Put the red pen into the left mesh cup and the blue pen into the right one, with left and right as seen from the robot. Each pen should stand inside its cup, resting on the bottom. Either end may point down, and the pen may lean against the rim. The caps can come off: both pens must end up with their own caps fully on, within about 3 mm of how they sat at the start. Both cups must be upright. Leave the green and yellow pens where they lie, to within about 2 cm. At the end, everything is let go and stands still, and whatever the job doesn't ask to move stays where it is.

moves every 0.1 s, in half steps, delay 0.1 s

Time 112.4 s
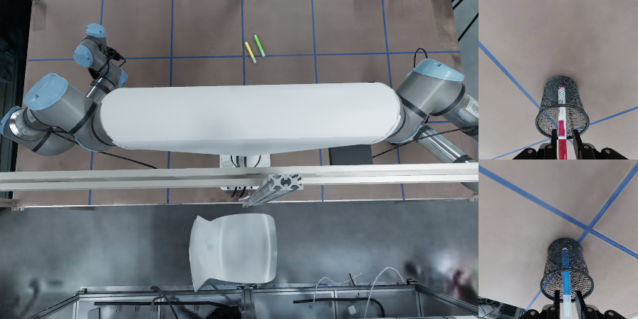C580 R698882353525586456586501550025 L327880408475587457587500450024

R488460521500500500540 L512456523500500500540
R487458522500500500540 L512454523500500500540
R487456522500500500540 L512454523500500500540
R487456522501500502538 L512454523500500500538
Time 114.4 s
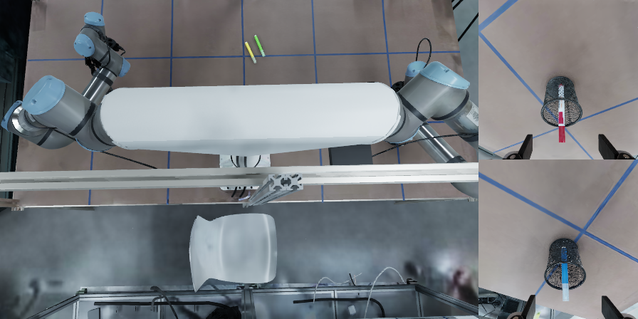C580 R695871358525586456586500550088 L330869413475586456587500451087

hold
hold
hold
hold
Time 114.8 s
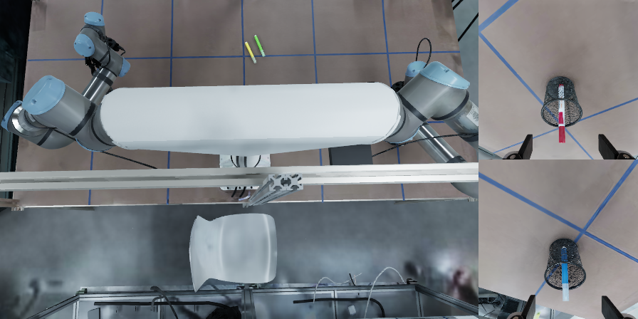C580 R695871358525586456586500550088 L330869413475586456587500450087

done
